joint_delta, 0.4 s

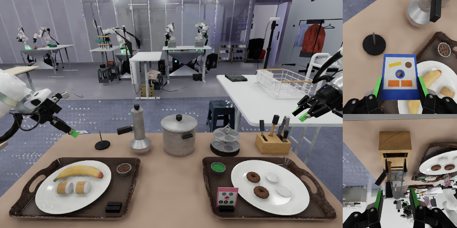R joints -19 41 -16 -61 48 74 60, 654 -564 182, 0 68 -74, -100 2 1, 52. L joints -2 -1 16 -125 -44 121 84, 559 415 149, 24 -55 -80, -73 -65 22, 64. Camera -102 -24 555, 90 3 -43, 3 -100 -2

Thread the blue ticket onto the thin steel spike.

L530575521531319525785460
